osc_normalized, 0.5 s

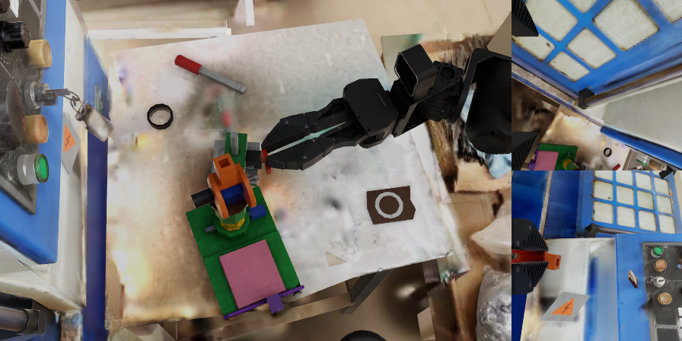R 392 -222 247, 36 93 -2, 93 -36 -2, 13. L 265 234 528, 54 -9 -84, -16 -99 0, 108. Camera 169 35 1039, 26 -26 -93, -71 -71 0

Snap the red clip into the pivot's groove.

[0.026, 0.089, -0.018, 0.029, 0.001, 0.010, 1.00, 0.000, 0.000, 0.000, 0.000, 0.000, 0.000, -1.00]
